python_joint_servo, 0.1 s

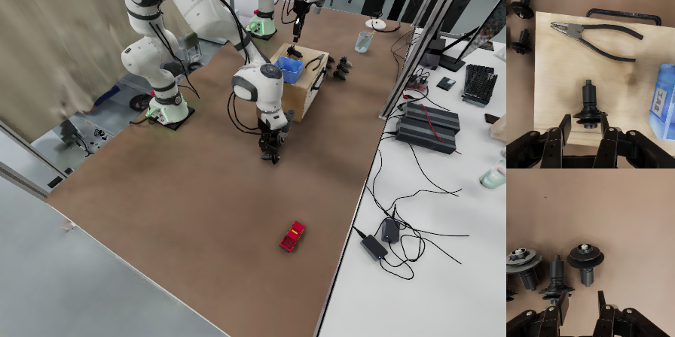R joints -5 19 3 -124 -2 142 -12, 560 -553 99, -1 -2 -100, 19 -98 2, 42. L joints -45 33 -9 -70 3 101 -62, 453 -27 304, -3 -1 -100, 17 -99 0, 42. Camera 845 -1142 858, -29 49 -82, 87 49 -2
right.servo_j([-0.093, 0.327, 0.045, -2.165, -0.040, 2.472, -0.201])
right.gripper.move(0.042)
left.servo_j([-0.788, 0.578, -0.154, -1.226, 0.061, 1.761, -1.081])
left.gripper.move(0.042)

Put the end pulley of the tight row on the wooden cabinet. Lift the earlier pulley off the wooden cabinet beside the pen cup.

right.servo_j([-0.102, 0.364, 0.054, -2.121, -0.028, 2.470, -0.237])
left.servo_j([-0.797, 0.601, -0.141, -1.205, 0.081, 1.770, -1.107])
